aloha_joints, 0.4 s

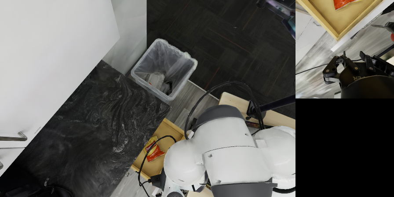R joints 5 38 26 -146 -82 173 -19, 216 296 -22, -11 11 -99, -81 -59 2, 60. Camera 426 112 998, 10 -24 -97, -92 -40 1
[0.085, 0.660, 0.450, -2.543, -1.423, 3.027, -0.332, 0.68]

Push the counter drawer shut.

[0.247, 0.805, 0.341, -2.379, -1.793, 2.951, -0.285, 0.68]
